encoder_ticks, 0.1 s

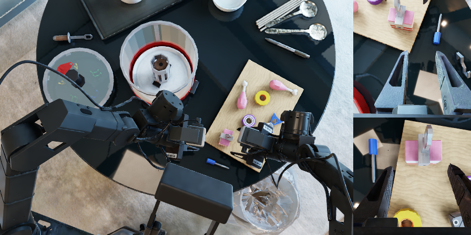R joints 18 109 -75 15 31 -72, 373 -116 63, -1 67 -74, 100 1 0, 63. L joints -42 105 -63 -8 -13 44, 324 -4 118, 13 -70 -70, -98 -18 -1, 32. Camera 239 19 960, 15 6 -99, 34 -94 0
2252,3287,1192,2220,2405,1227,63,1575,3237,1332,1953,1901,2551,32

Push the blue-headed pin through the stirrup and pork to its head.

2252,3287,1192,2220,2405,1227,64,1577,3284,1345,1916,1879,2586,31
